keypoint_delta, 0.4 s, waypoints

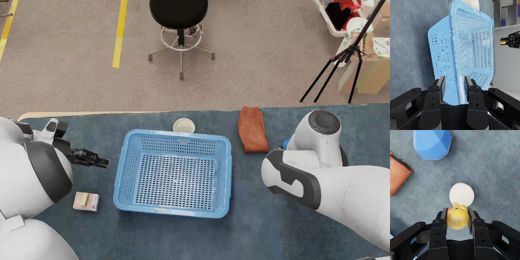R 276 1007 351, 0 100 0, 72 0 -70, 27. L -293 1016 385, 87 49 -8, 48 -86 -16, 29. Camera 1137, -1 90 44, 100 1 0

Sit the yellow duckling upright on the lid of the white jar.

R509512500520500480481500518 L499509501507482503507493496
